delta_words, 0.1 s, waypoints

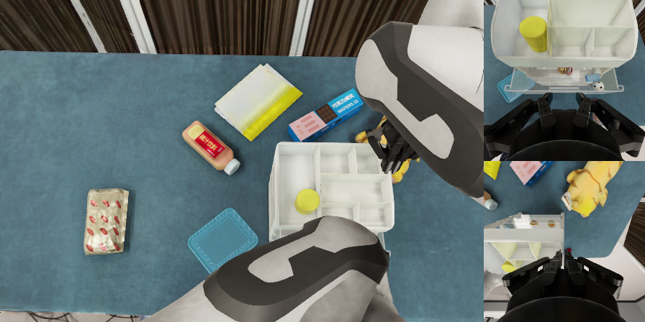R 268 611 236, -1 94 -35, 100 0 -2, 5. L 160 695 70, 1 88 48, 100 0 -2, 53. Camera 852, -1 93 37, 100 1 0

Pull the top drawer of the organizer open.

R right 1 up 1 away 1 tipaway 0 close 5 L left 2 near 12 tipnear 1 open 32
